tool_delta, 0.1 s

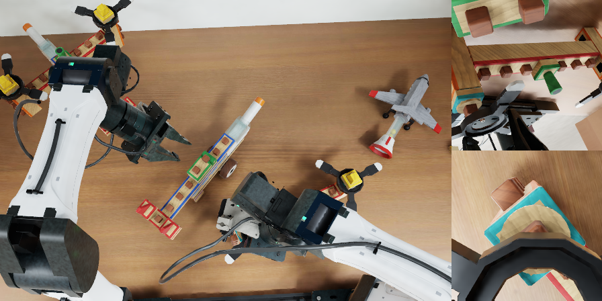R 57 751 121, -24 97 6, 26 0 97, 55. L -92 654 260, 64 76 -14, 59 -37 71, 28. Camera 893, -1 93 36, 100 1 0

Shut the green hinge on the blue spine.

R505498502500500499459 L500500500500500500501
